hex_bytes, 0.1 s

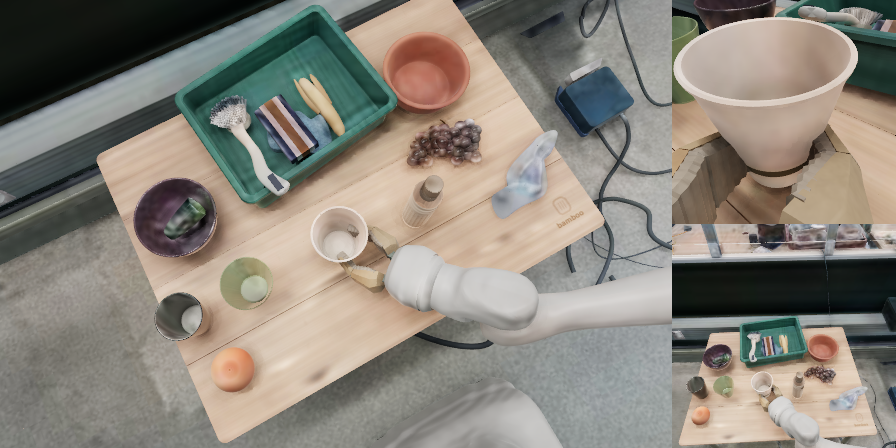R 27 813 176, -87 35 36, 40 4 92, 65. Camera 860, 0 97 25, 100 0 0

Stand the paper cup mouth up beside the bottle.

7FF7F980080480E7F1705
